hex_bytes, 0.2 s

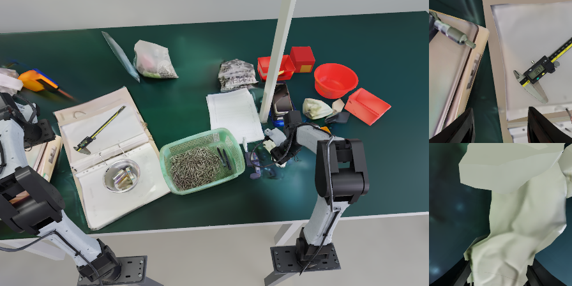R 237 862 518, -14 97 20, 81 0 58, 38. L -593 679 499, -20 87 45, 92 1 40, 45. Camera 882, -2 82 57, 100 2 0

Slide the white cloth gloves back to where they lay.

8008008008078007FF4EF80080080080080080088C
